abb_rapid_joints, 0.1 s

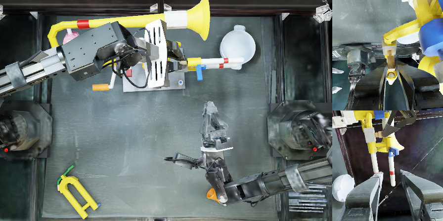R joints 26 9 29 -80 102 44, 59 -124 255, 98 21 0, 2 -7 100, 25. L joints 23 14 -13 166 -56 24, 171 -57 253, 3 -59 -80, 100 6 -1, 10. Camera 1 -5 857, 8 -2 -100, 0 -100 2
T_ROB_R: MoveAbsJ [26.1,9.1,28.8,-80.3,101.8,44.2], vmax, fine, tool0;
T_ROB_R: g_MoveTo 25.3;
T_ROB_L: MoveAbsJ [23.4,14.3,-13.2,165.7,-56.0,24.2], vmax, fine, tool0;
T_ROB_L: g_MoveTo 10.2;

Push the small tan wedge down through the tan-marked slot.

T_ROB_R: g_MoveTo 25.8;
T_ROB_L: MoveAbsJ [23.7,13.1,-12.5,165.2,-54.7,24.6], vmax, fine, tool0;
T_ROB_L: g_MoveTo 0.0;
